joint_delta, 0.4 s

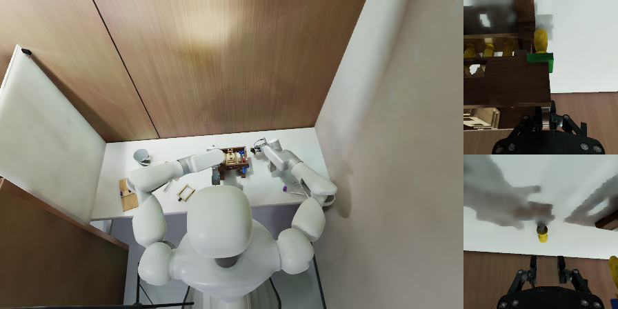R joints 81 38 -97 -63 -89 -41 0, 648 -196 67, 53 30 -79, -43 90 5, 28. L joints -106 13 119 -81 18 -15 -58, 561 38 140, 51 1 -86, 1 100 2, 9. Camera -136 -29 1298, 52 -2 -85, -7 -100 -3

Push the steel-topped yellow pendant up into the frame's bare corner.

R490482487518473527496501 L500500500500500500500491
